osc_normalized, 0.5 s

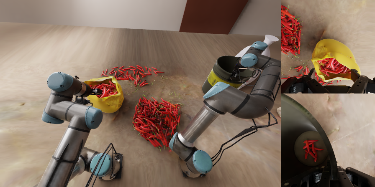R 591 -721 313, 3 -3 -100, -82 58 -4, 9. L 369 368 426, 49 1 -87, -2 100 0, 88. Camera -75 68 985, 62 -1 -79, -2 -100 0

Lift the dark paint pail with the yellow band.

[0.000, 0.007, 0.004, -0.002, -0.002, -0.007, 1.00, 0.000, 0.000, 0.000, 0.000, 0.000, 0.000, -1.00]
